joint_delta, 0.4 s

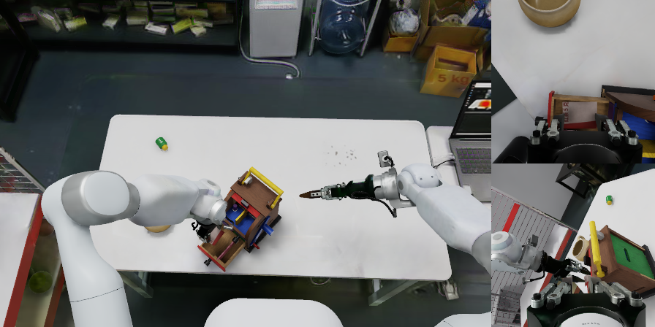R joints 47 37 -110 78 114 -31 -59, 500 -141 284, 3 92 -40, 44 -37 -82, 24. L joints 128 74 -58 -96 136 -11 -34, 444 122 92, 2 -1 -100, 82 -57 2, 47. Camera 48 -13 1338, 46 3 -89, 3 -100 -2

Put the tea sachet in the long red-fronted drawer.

R500500500500500500500501 L521490475489547489496455
